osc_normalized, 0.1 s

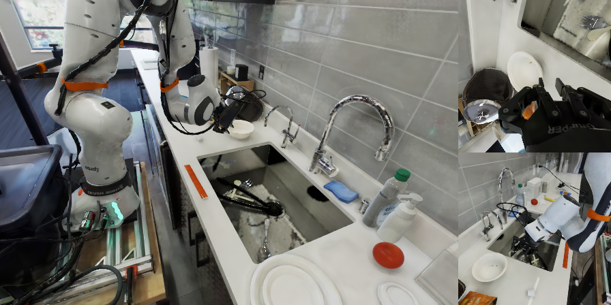R 503 268 268, 53 29 -80, -71 -37 -60, 32. Camera 132 -616 787, 32 76 -57, 93 -36 5

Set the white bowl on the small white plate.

[-0.004, 0.018, -0.002, 0.000, 0.000, 0.000, 0.29]
